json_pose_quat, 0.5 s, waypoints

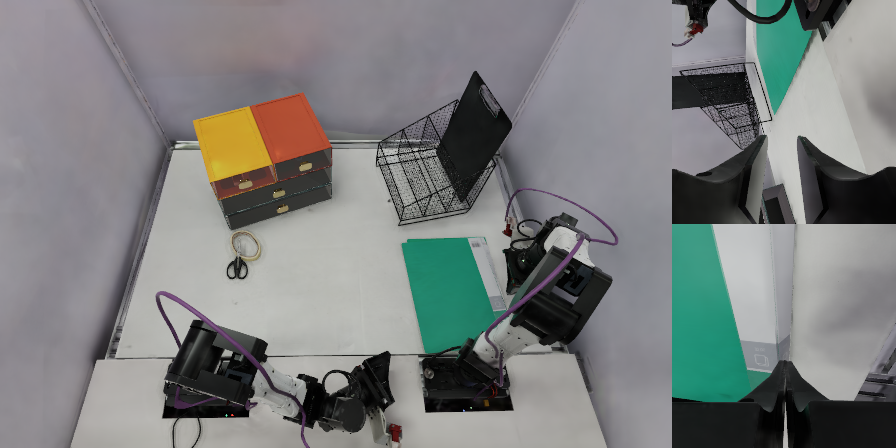R 202 -456 53, 12 11 -99, 5 -99 -10, 0. L 20 -108 81, 45 -83 -34, -22 27 -94, 23. Camera -162 9 970, 53 -1 -85, -2 -100 0
{"right": {"position": [0.202, -0.456, 0.053], "rotation": [0.053, -0.997, -0.020, -0.061], "gripper": 0.000}, "left": {"position": [0.020, -0.108, 0.081], "rotation": [0.124, -0.225, 0.788, -0.560], "gripper": 0.023}}

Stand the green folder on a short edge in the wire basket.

{"right": {"position": [0.204, -0.474, 0.048], "rotation": [0.037, -0.997, 0.002, -0.065]}, "left": {"position": [0.019, -0.108, 0.081], "rotation": [0.123, -0.225, 0.788, -0.560], "gripper": 0.024}}
